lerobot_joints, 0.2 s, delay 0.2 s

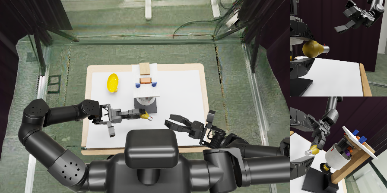R joints 2 -93 66 -136 -83 -29 20, 262 -114 251, 43 87 -24, 55 -46 -69, 67. L joints -80 54 -128 -102 -37 -16 32, 319 14 167, 14 -97 -20, -8 19 -98, 46. Camera 3 16 1334, 34 -1 -94, -2 -100 1
{"right_j1.pos": 1.5, "right_j2.pos": -93.2, "right_j3.pos": 65.6, "right_j4.pos": -136.1, "right_j5.pos": -82.9, "right_j6.pos": -28.6, "right_j7.pos": 19.9, "right_grip.pos": 62, "left_j1.pos": -80.3, "left_j2.pos": 54.0, "left_j3.pos": -128.5, "left_j4.pos": -101.9, "left_j5.pos": -36.9, "left_j6.pos": -16.4, "left_j7.pos": 32.4, "left_grip.pos": 42}

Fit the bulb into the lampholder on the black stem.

{"right_j1.pos": 1.5, "right_j2.pos": -93.2, "right_j3.pos": 65.6, "right_j4.pos": -136.1, "right_j5.pos": -82.9, "right_j6.pos": -28.6, "right_j7.pos": 19.9, "right_grip.pos": 62, "left_j1.pos": -73.8, "left_j2.pos": 53.7, "left_j3.pos": -126.5, "left_j4.pos": -103.0, "left_j5.pos": -24.6, "left_j6.pos": -18.7, "left_j7.pos": 34.8, "left_grip.pos": 29}
